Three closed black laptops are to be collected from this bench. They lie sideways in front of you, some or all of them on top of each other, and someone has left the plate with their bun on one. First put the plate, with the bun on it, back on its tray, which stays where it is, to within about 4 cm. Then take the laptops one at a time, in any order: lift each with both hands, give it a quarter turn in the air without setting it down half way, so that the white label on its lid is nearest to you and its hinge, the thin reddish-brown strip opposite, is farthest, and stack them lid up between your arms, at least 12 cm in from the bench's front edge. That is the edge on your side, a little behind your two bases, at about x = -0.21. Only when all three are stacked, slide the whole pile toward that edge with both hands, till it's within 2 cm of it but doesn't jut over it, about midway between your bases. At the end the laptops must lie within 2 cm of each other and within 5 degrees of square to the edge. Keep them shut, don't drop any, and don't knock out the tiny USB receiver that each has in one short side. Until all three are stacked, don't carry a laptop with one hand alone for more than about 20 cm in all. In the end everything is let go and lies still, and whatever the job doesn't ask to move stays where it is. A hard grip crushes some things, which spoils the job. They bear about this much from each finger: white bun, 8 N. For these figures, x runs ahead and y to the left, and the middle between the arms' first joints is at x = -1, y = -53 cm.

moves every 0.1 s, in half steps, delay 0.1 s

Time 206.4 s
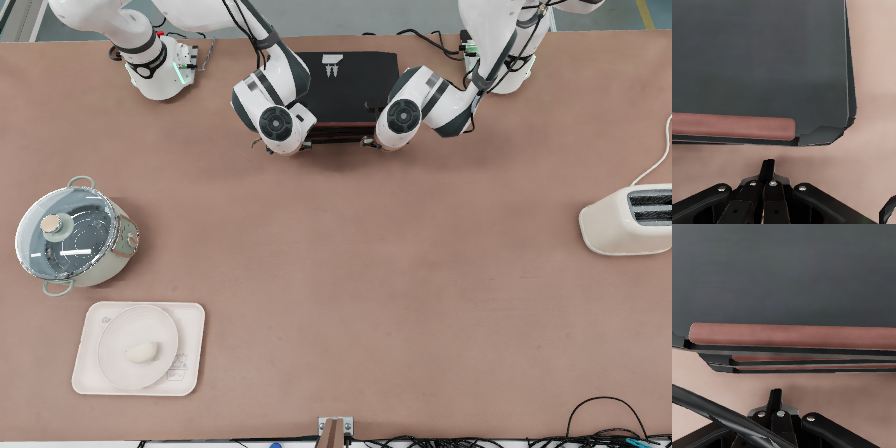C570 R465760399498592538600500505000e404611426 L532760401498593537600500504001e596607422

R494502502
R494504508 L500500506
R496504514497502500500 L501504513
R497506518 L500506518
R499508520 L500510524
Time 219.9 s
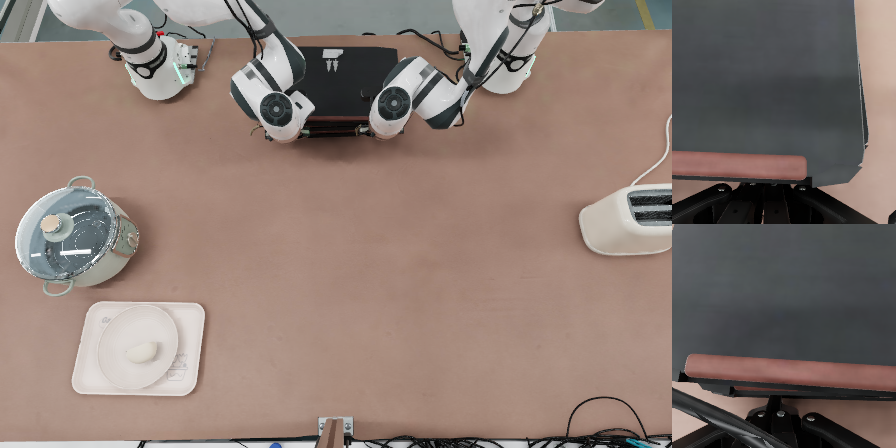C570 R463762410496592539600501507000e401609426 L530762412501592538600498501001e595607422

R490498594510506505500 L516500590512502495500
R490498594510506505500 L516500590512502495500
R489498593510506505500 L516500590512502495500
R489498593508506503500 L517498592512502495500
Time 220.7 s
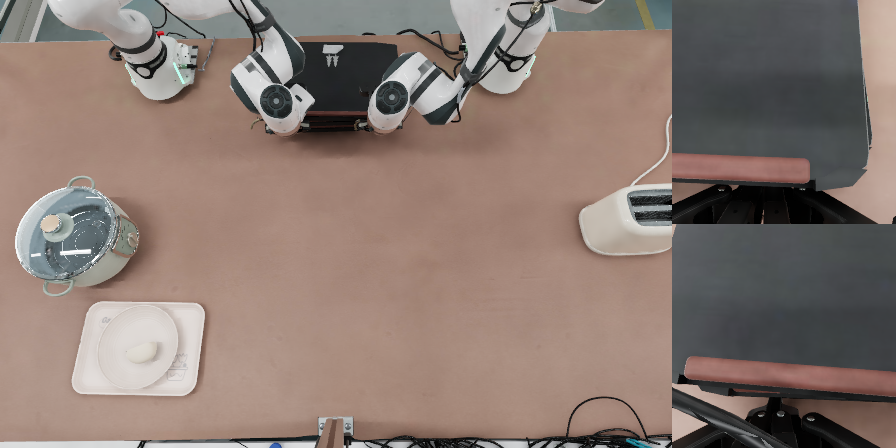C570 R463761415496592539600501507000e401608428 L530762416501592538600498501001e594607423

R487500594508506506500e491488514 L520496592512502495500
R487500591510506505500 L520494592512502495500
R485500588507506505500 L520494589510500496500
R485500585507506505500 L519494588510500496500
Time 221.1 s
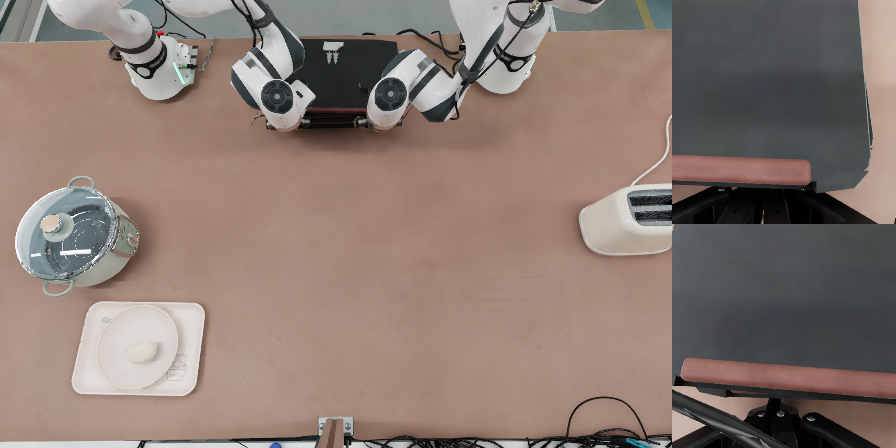C570 R464762419496592539600501507000e401608429 L529763419502592539600498500001e594607423

R485498585507506505500 L520492586509500495500
R483498587507506505500 L520492589509500495500
R485498588508506506500 L521492591509502495500
R483500590508506506500 L523492592509502495500
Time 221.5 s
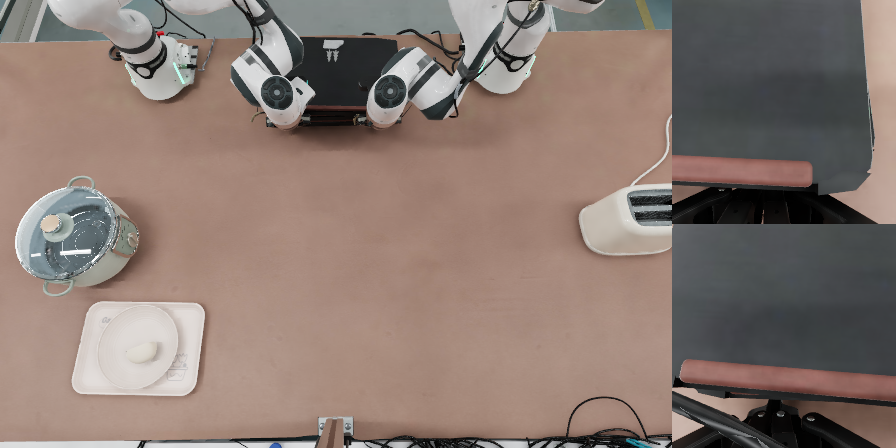C570 R464761421497592539600501507000e401607429 L529763421502592539600498501001e594607424

R485500588508506506500 L524492594509502495500
R485500588507506505500 L524492594509502495500
R485498588507506505500 L524492594509502495500
R485498588507506505500 L525492592509502495500
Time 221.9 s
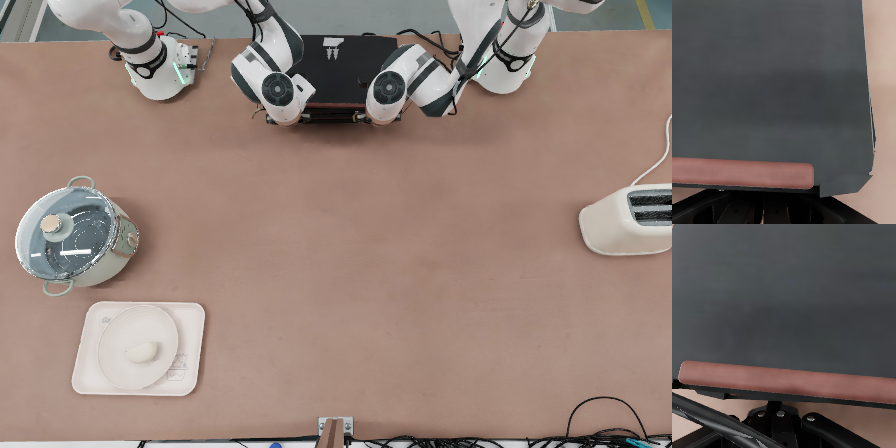C570 R464762423496592539600501507000e400607430 L529763424502592539600498500001e594607424

R485498588507506505500 L525492592509500495500
R485500588507506505500 L527492594509500495500
R483500587507506505500 L527492594509500495500
R483500587507506505500 L527492594509502495500
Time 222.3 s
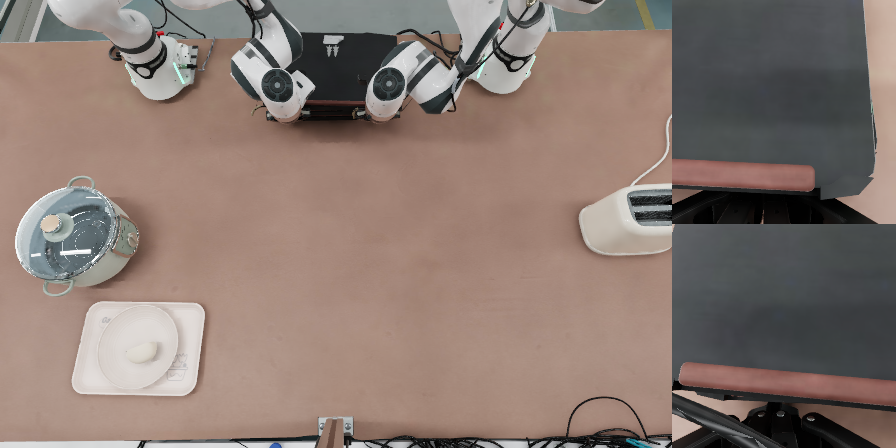C570 R463761425497592539600501507000e400607431 L529763426501592539600498500001e594606425

R483500587507506505500 L528492592509502495500
R485498585507506505500 L528492592509502495500
R485498585505506506500 L527492591509502495500
R485498585505506506500 L527492591509502495500
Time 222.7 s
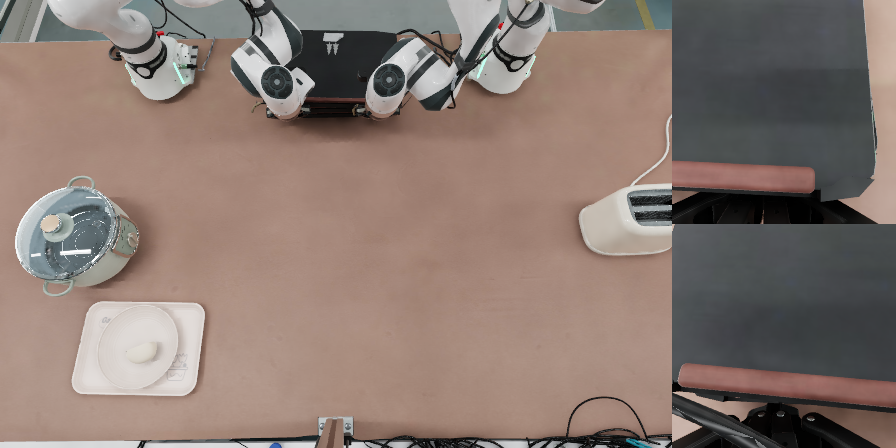C570 R463762428497592539600501507000e400606431 L528763429501592539600499500001e594606426

R485498585505506506500 L527492591509502495500
R485500585505506506500 L528492592507502493500
R485500585507506505500 L530492591507502493500
R483500584507506505500 L530492591507502493500
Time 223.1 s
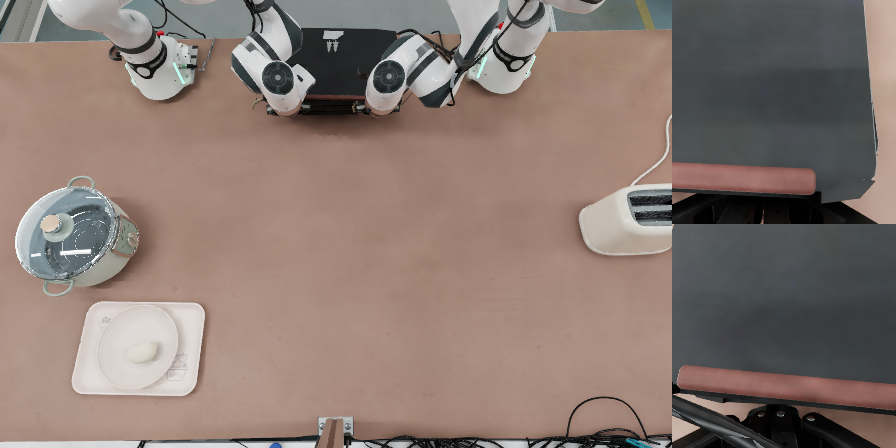C570 R463762431496592539600501507000e400606432 L528763431501592539600499500001e593606426

R483498584507506505500 L530492591507502493500
R482498582505506506500 L530492588509502495500
R482498580505506506500 L529492587509502495500
R482498577505506506500 L529492581507502493500
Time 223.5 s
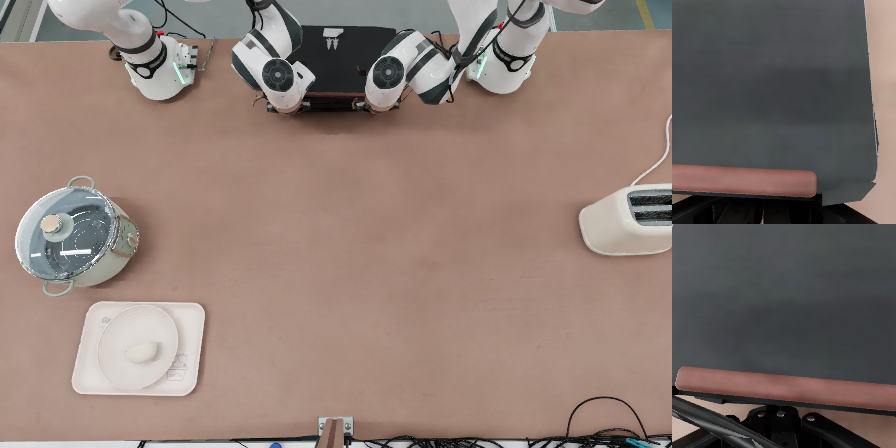C570 R463762433497592540600501507000e400606433 L528763434501592539600499500001e593606427

R483498571505506506500 L531492577507502493500
R485498553503506503500 L528490558506500495500
R489498536501508501500 L524490543504500496500
R491498524499508501500 L524488530501498499500
R492498512497510500500 L523488520
R494498505496510498500 L521488511500496500500
R494498502496510498500 L519488510
R495496497496510498500 L520486504
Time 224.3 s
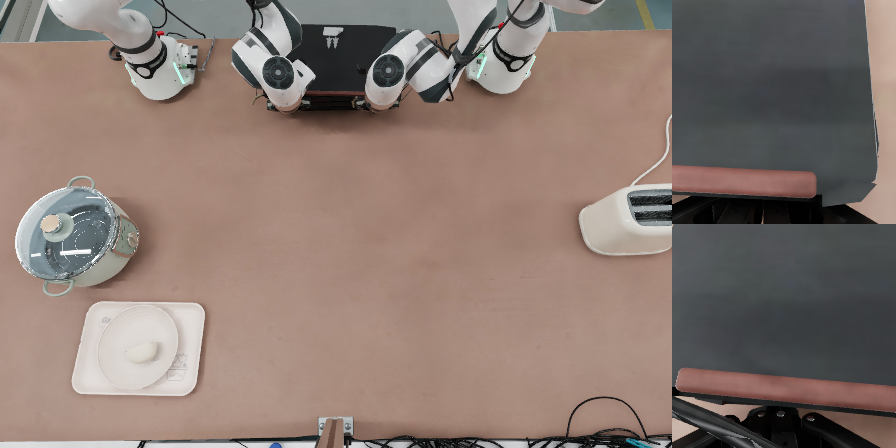C570 R463762434496592539600501507000e400606433 L528763434501592539600499500001e593605427

R496496493495510497500 L520486498499496501500
R497494487495510497500 L520484493
R497494481495510497500 L519484486
R496492480496510498500 L518482481
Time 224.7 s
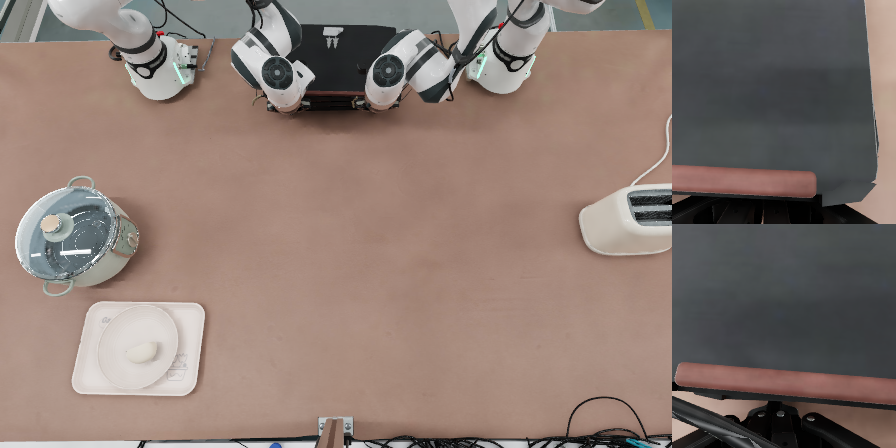C570 R463762433497592538600501506000e400606433 L528763434501592539600499501001e593605427

R497492484496508498500 L518482481
R498492489497508497500 L518482487
R499492493497506497500 L516482491
R499492496497506497500 L515482492
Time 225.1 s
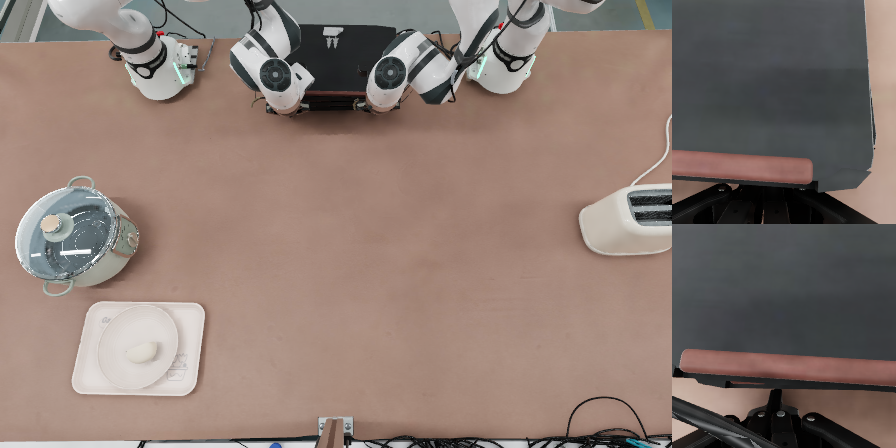C570 R463762431498592538600501504000e400606433 L529763433500592539600499502001e594605427

R500492497497506497500 L516482494
R500492497497506497500 L516482494
R499492499499506499500 L514484495
R497494503 L514486501
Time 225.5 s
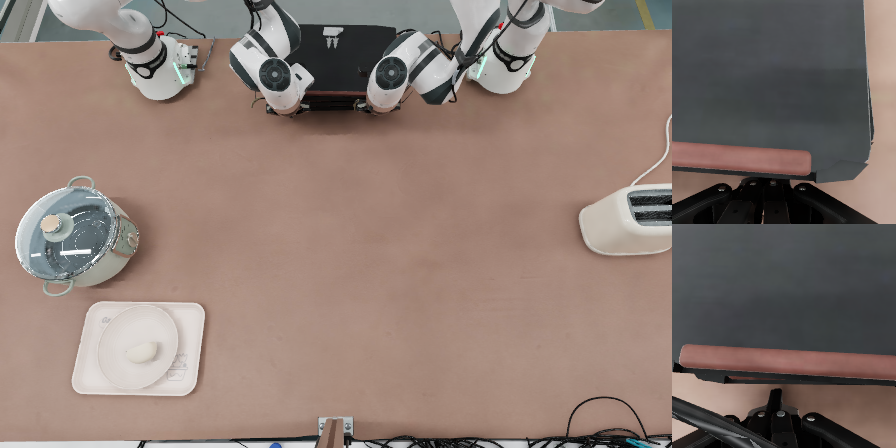C570 R464761430499593537600500504000e400605433 L529762431500592538600499503001e594605427

R494496505 L512490508
R495498507 L508492509
R497500505 L502496509
L498500504
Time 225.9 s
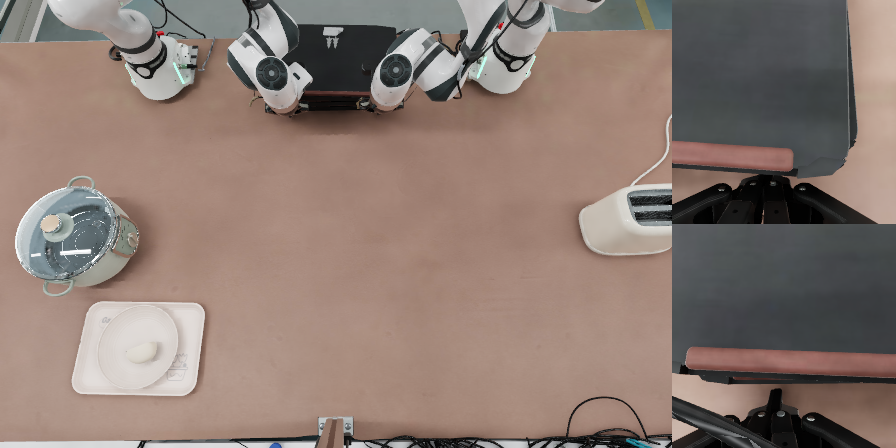C570 R463761431500593537600500502000e399605434 L531760432500593538600499502001e596603429

L496502501
L496504498
L496504498
L497504500
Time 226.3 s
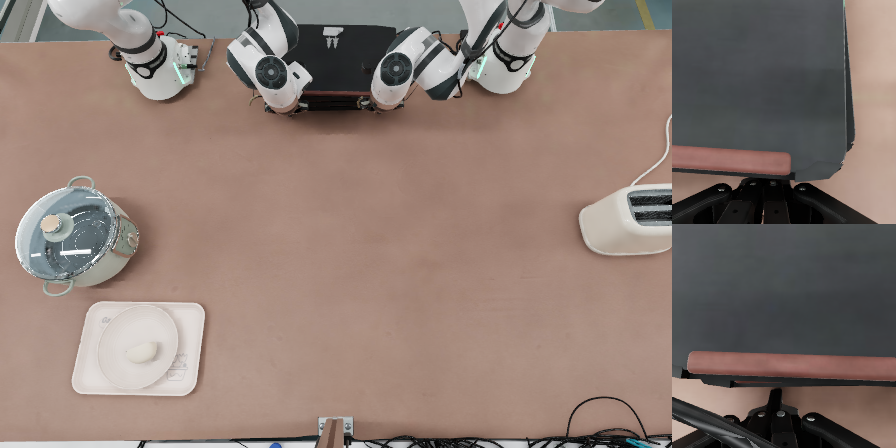C570 R463761431500593537600500502000e399604434 L531760432500593538600500502001e596603430

L496504501
L496504501
L496504501
L496504501
L496504501
R501502504 L496504504
R499504508 L494506508500502500500
R499504514 L494506511
R497504518500502500500 L492506515
R496504520 L493506517
R494504521 L495508518
R493504522501500501500 L497508521501502499500
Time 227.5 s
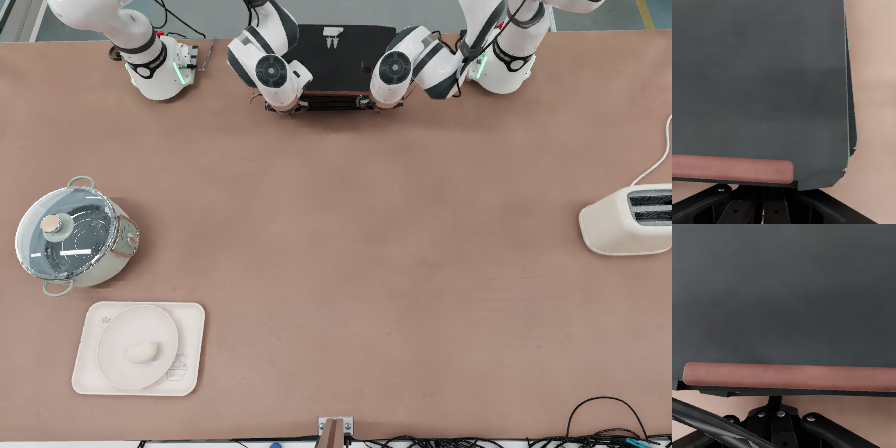C570 R463761433500593538600500501000e399604434 L530760433500592538600500501001e596603430

R493504522 L500508524
R493502525503498503500 L501508528503502497500
R491502529 L504508531
R491502538504496504500 L506510540504502496500
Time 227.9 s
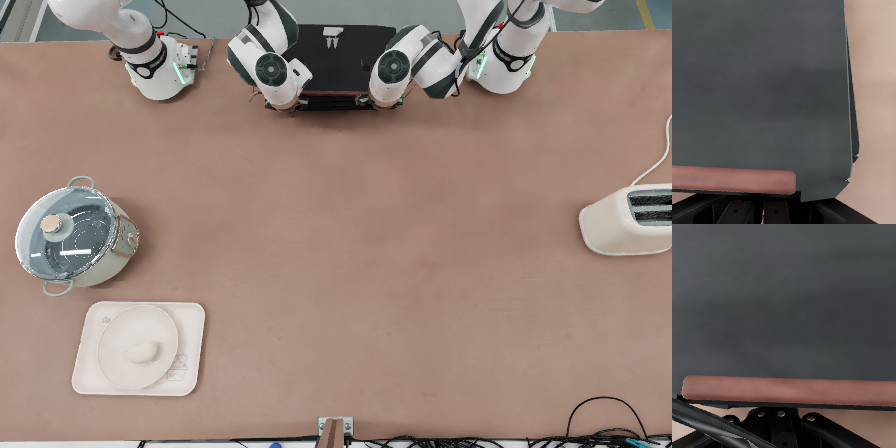C570 R463761434500592538600500501000e399604434 L530760435500592539600500500001e596603430

R489502545505496506500 L505510549506502495500
R488502550507496505500 L507510553507502493500
R488502556508496506500 L508510560507504493500
R486502560508494506500 L509512564509504492500
R485502564509494508500 L509512567509504492500
R486502566509494508500 L510512571509504492500
R486502569509494508500 L510512574509504492500
R486502571509494508500 L511512579509502492500
R487502573509494508500 L511512581509502492500
R487502576508492506500 L512512583509502492500
R487502576508492506500 L513512584509500492500
R500500500500500500500 L500500500500500500500
hold
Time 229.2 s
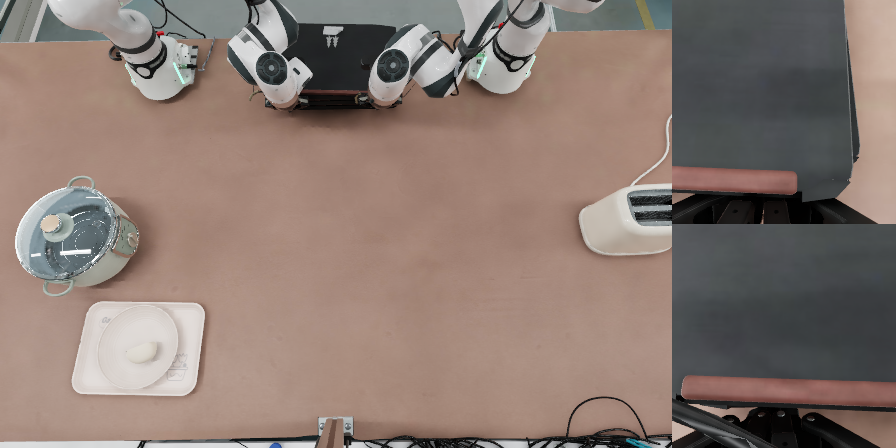C570 R463761435500592538600500501000e399604434 L530760435500592539600500500001e596603430

hold
hold
R500500494 L502502493
R499500487 L502502487
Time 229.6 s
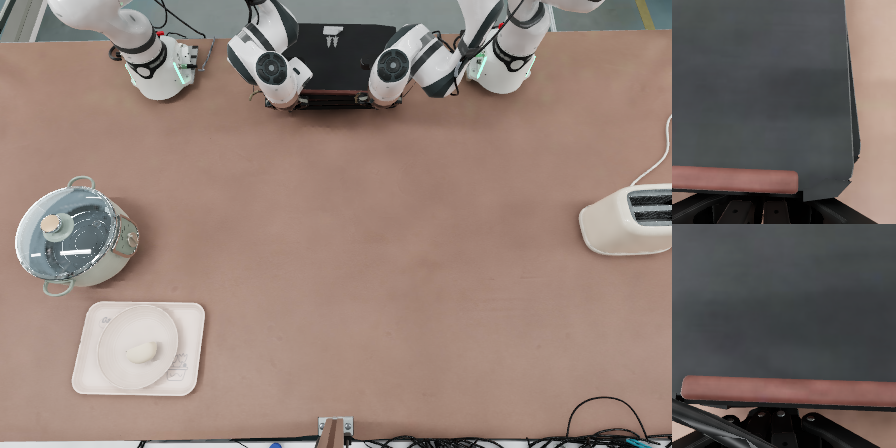C570 R463761435500592538600500501000e399604434 L530760435500592539600500500001e596603430

R500500482 L503502482
R501500483 L501502483
R504498483 L503504482497500500500
R505496482 L503506479
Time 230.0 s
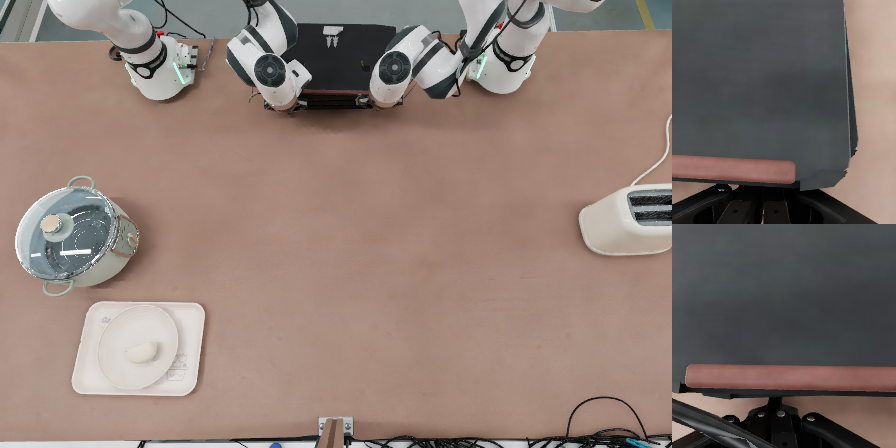C570 R462761433500593538600500499000e399604434 L530760434499592539600500501001e596603429

R504496483500496500500 L503506482494500500500
R502496487 L502506485
R501496492500494500500 L501506486
R500496494500494500500 L502506487
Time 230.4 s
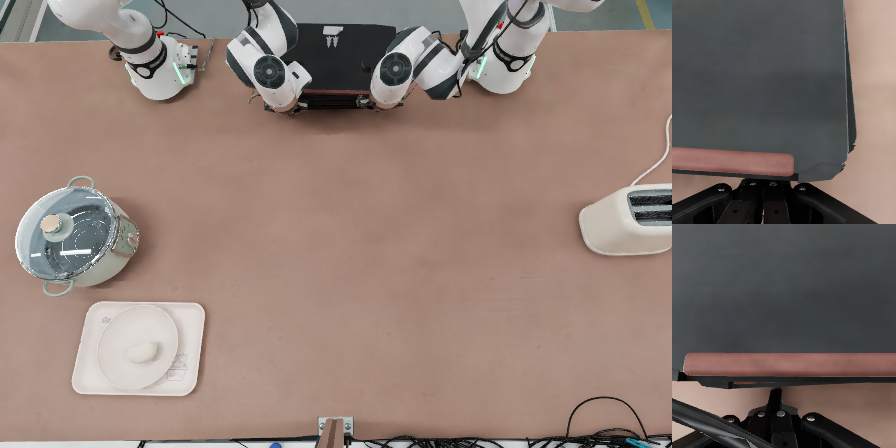C570 R463761432501593537600500498000e399604434 L530760433499592539600500501001e597603429

R500496494500494500500 L502506487
R500498494500494500500 L501506489
R499498496500494500500 L500506494
R497498497501494501500 L499504499
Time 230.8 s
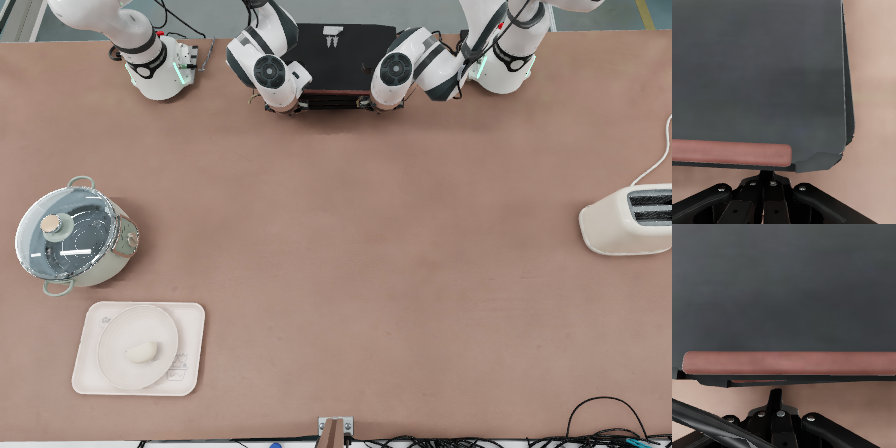C570 R463761431501593537600500499000e399604434 L531760431499593537600501500001e597603429

L500504503
L498504504
L500504506
L498502504
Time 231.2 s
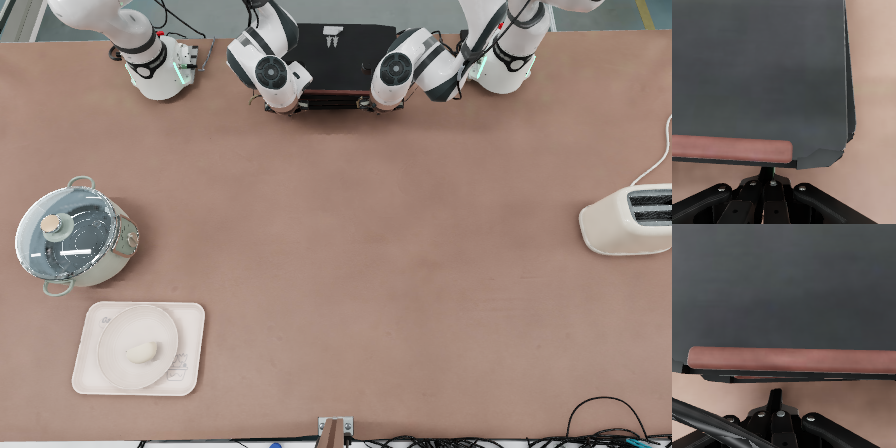C570 R463760431499593538600500501000e399604434 L530761431499593537600500501001e596603429

hold
hold
hold
hold
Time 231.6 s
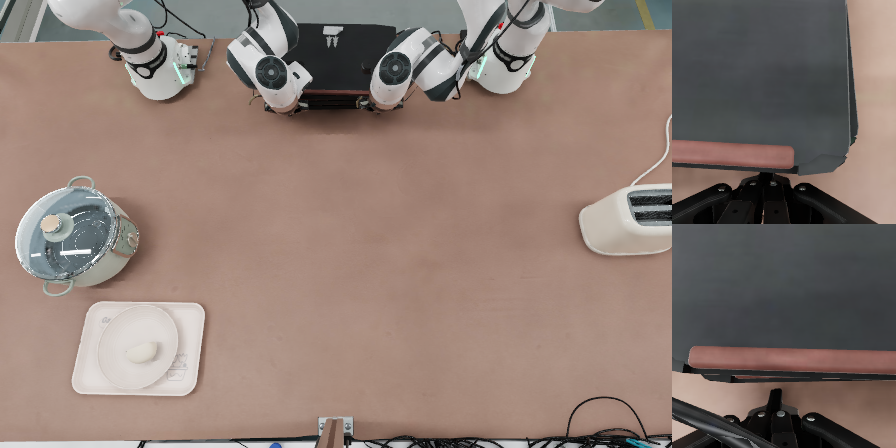C570 R463760431499593538600500501000e399604434 L530761432500593537600500501001e596604429

R501506507 L501500504
R501512513 L498502510
R500512521 L498502515
R500512527 L499502520501500499500
R500512530 L500502521
R497512530 L503502521504502499500
R495512528 L504502523
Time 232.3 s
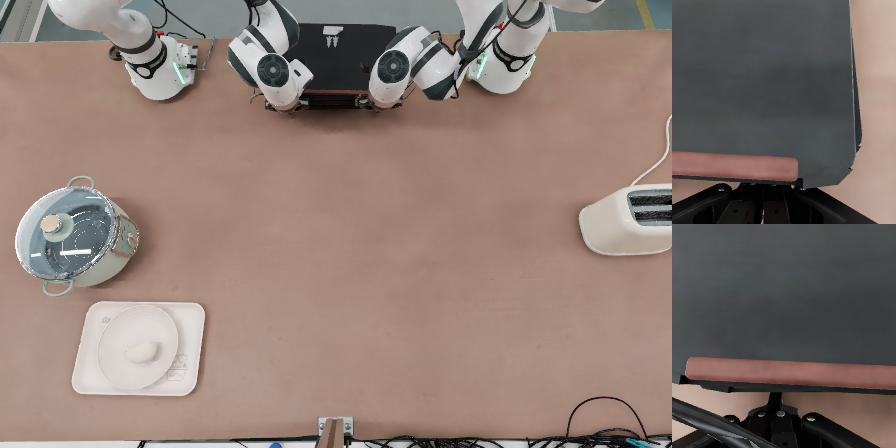C570 R463761434498592538600500503000e399604435 L530761434500593537600500501001e595604429

R494510529501504501500 L505502527
R494510532 L505502533506502498500
R495510537503504503500 L506500537506502498500
R493508543505504503500 L506500543507502496500
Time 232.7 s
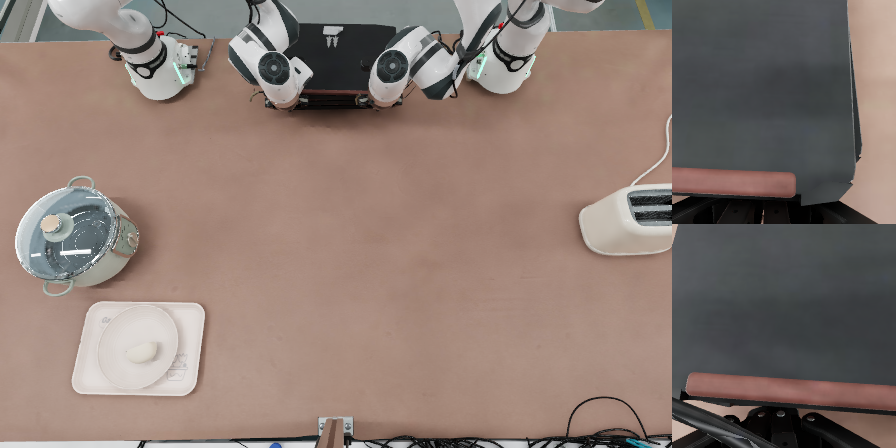C570 R462761435498592538600501504000e399604435 L530762435501592538600499500001e595604429

R491510553507504505500 L508502554509504495500
R492510563507502505500 L509502564510504494500
R491510572508502506500 L511502576510504494500
R492510576508500506500 L512502583510502494500
R494510580508500506500 L514502589510502494500
R493510583508500506500 L514502592510502494500
R494510580508500506500 L514502592512502495500
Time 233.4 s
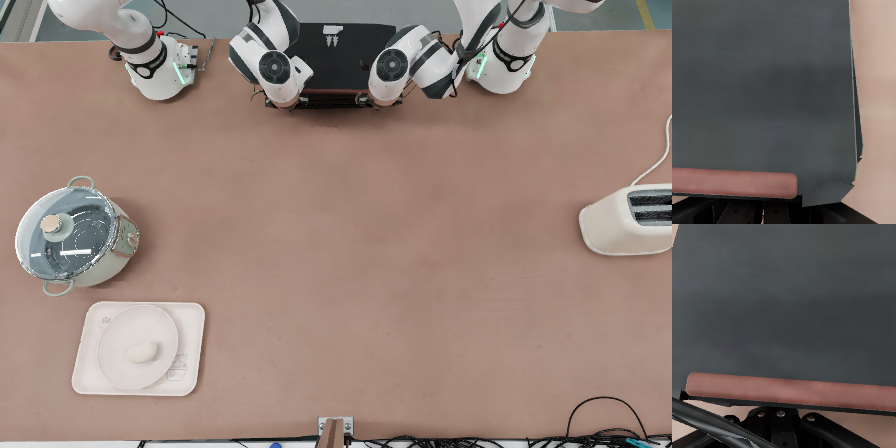C570 R463761437497592539600501505000e399604435 L530762437501592538600499501001e595604429

R492510576508500506500 L514502586512502495500
R493510573507502505500 L516502582512502495500
R491510569505502506500 L515500577512502495500
R492510566505504506500 L515500575512502495500
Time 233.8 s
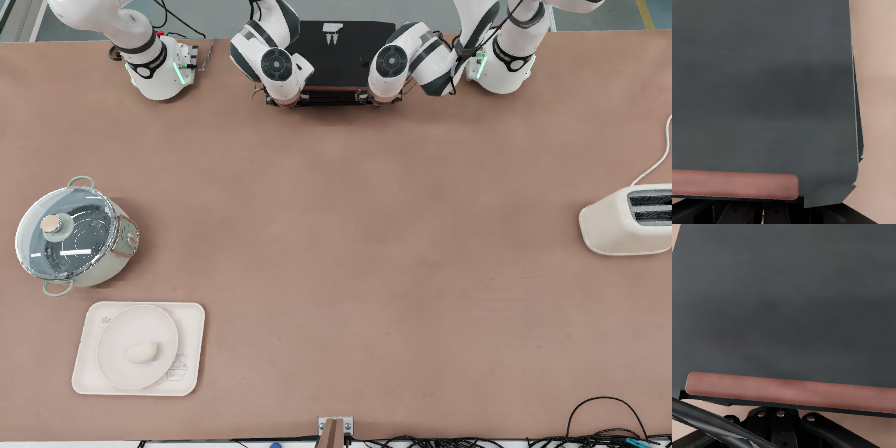C570 R463761438497592539600501507000e400604435 L530762439501593538600499501001e595604429

R494510551504504504500 L512498556510500496500
R496510535501506501500 L509496540506498498500
R498510534501506501500 L510496539506498498500
R499510523500506500500 L508496527504498499500
R501508513497508500500 L506494519503498500500
R502508506497508500500 L505494512501496501500
R503508500497508500500 L504492504
R503508495496508498500 L504492499
R504506489496508498500 L503490492
R504506483496508498500 L504488486
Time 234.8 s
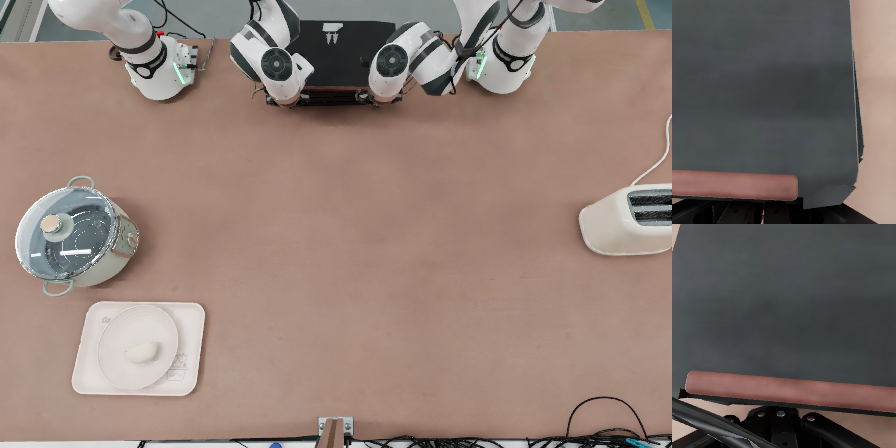C570 R463761438497592539600501507000e400604435 L531762439501593538600499501001e595604429

R504504480496508498500 L503488482500496503500
R505504485496508498500 L503488482
R506504489497506497500e498502489 L501488486
R507502493e498502489 L502488490
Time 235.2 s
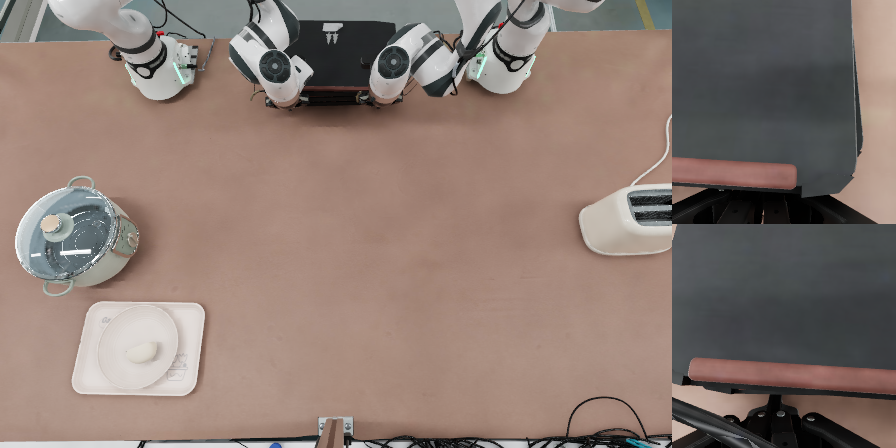C570 R463761436497592538600501505000e399604435 L531762438500593538600499502001e595604429

R507502496 L502488493
R506504498 L502488493
R506504498 L502488493
R503506500 L502488493
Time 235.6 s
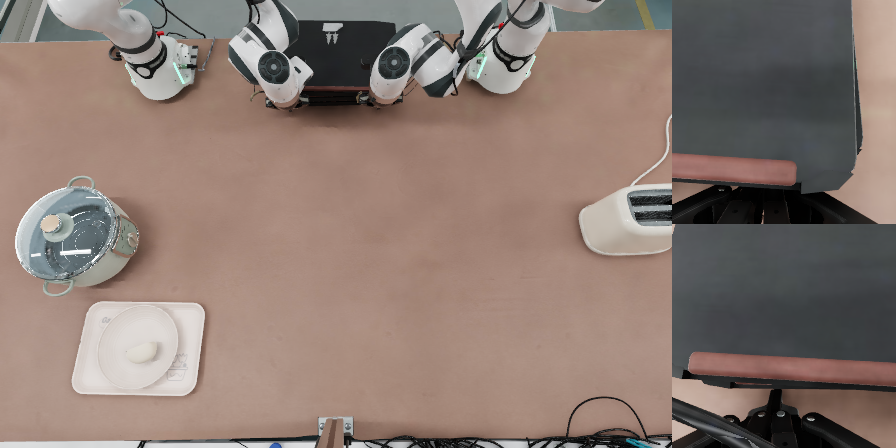C570 R463760435499593538600499505000e399604434 L531762437500593537600499503001e595604428

R500506503 L500488497
R497508503 L500488500
R496508504 L501490504
R496506501 L504492504
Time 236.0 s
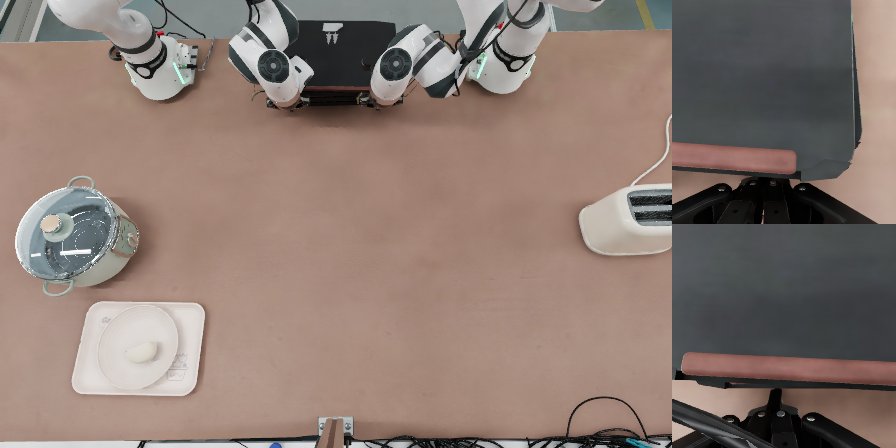C570 R464761435500593537600499504000e399604434 L530761436499593538600500503001e596604428

L507496505
L508498503
L507500502
L507502502
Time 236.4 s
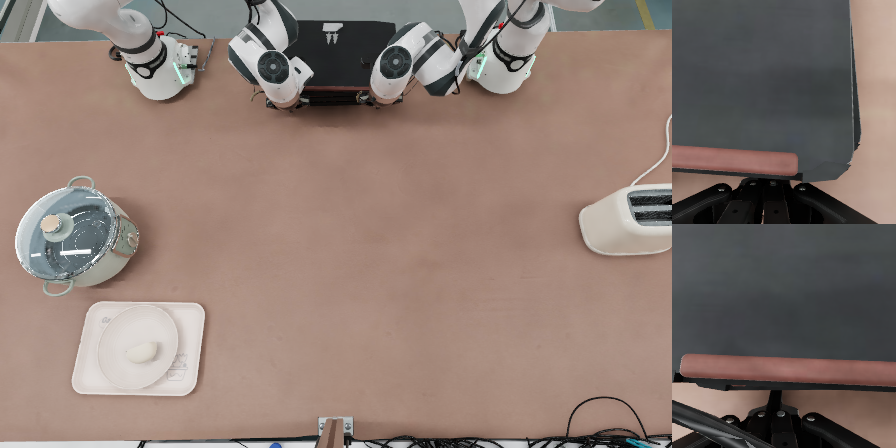C570 R463762435499593537600499503000e399605434 L530760436499593538600500503001e596603429

L504502502
hold
hold
hold
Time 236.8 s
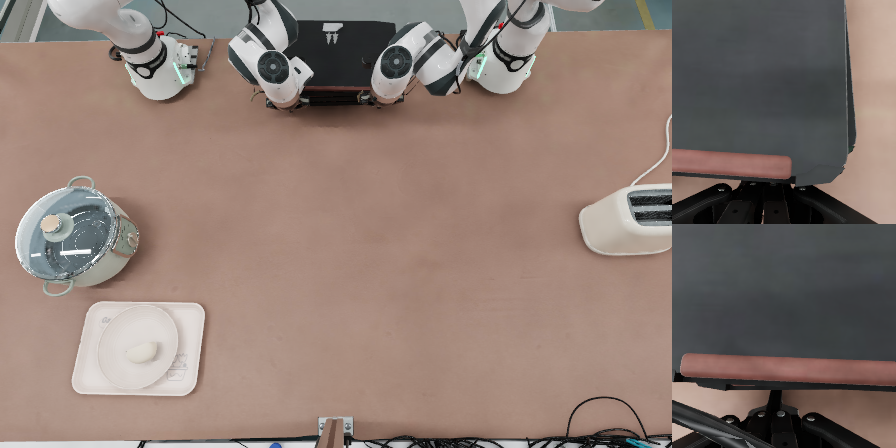C570 R463762435499593537600499503000e399605433 L531761437499593538600500503001e597603430

hold
R501488480 L499490477
R501476459 L500480457
R504444444500500500540 L499448442500500500540
R504412435501500501540 L497420433500500500540
R502380442501500501540 L495390440500500500540
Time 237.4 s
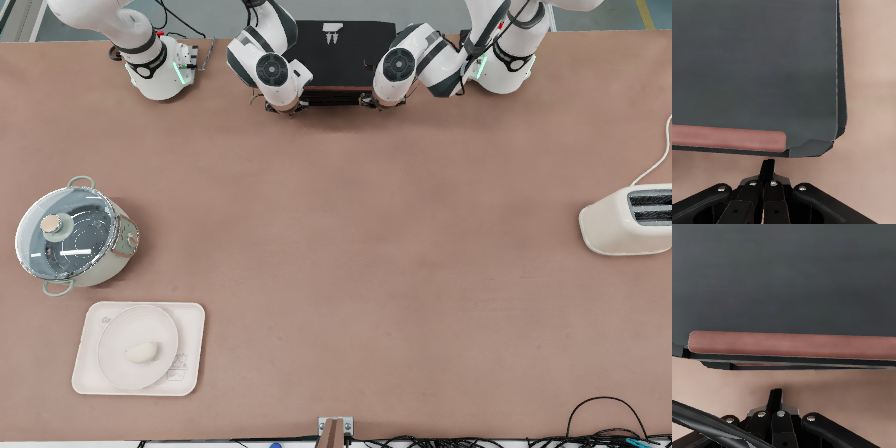C570 R463760431500593537600499503007e397604434 L532757432499593538600500503007e599601432

R503360452501498501540 L492372451500500500540
R499360463500498500540 L494374463497502500540
R499368472500498500540 L495382467497502500540
R497394479500500500536 L496406474497502500538
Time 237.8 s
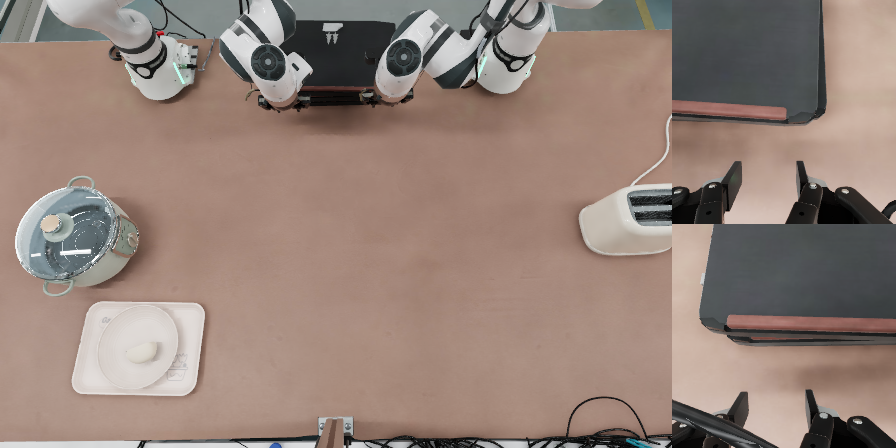C570 R464740422500593537600499503066e389598440 L532738424500592538600499503064e606595444

R497418484501500501523 L494428478499500501526
R498448491501500501510 L492458485500500503513
R499470496 L491480490
R501482499 L491492492
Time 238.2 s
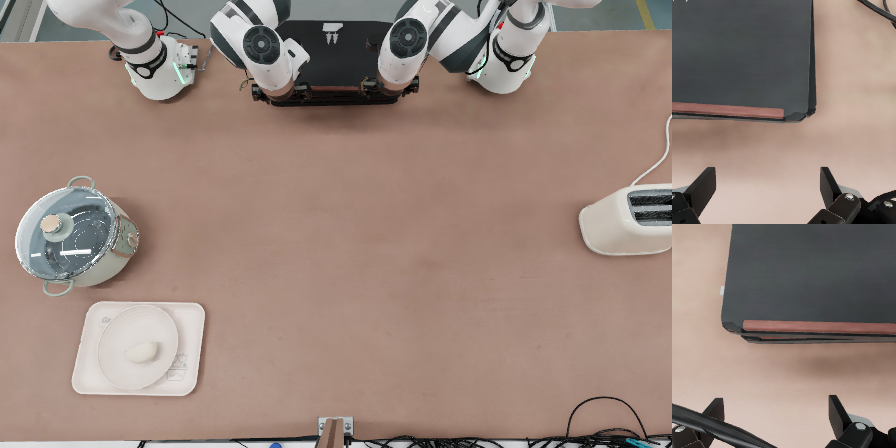C570 R464732420500593536600499502089e384595445 L532730423500593537600499502089e609593453

R501486499 L491496492
R503486500 L491498492
R503486500 L491498492
R504490499 L491498492
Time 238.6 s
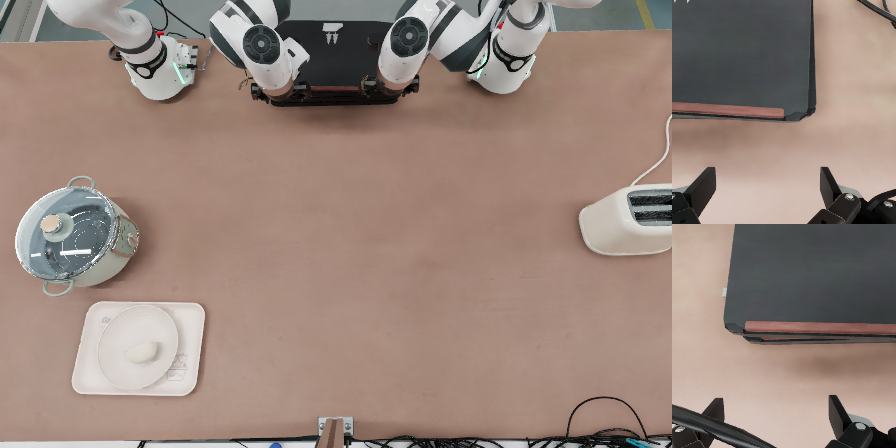C570 R463731420499593537600500502089e383595446 L532730422499593537600500502089e610593454

R503494500 L490498495
R501496501 L490500498
L492502499
L496504501
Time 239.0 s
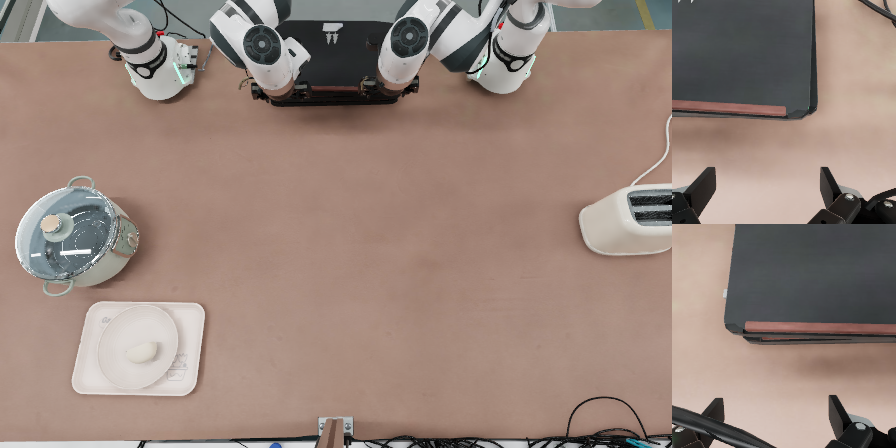C570 R464730420499593537600500502089e383595445 L532729421499593537600500502089e610593454

L496506501
L499506501
L497504500
hold
